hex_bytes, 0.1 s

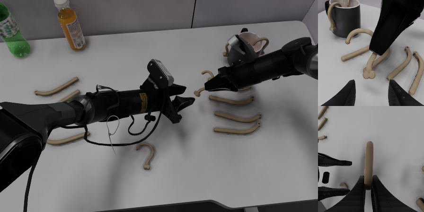R 136 609 400, -76 64 8, 64 73 25, 6. L 68 617 375, 83 42 38, 46 -11 -88, 37. Camera 714, 0 87 49, 100 0 0

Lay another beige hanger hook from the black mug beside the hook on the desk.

800800800800800800FFF8077FE8018008008009E3
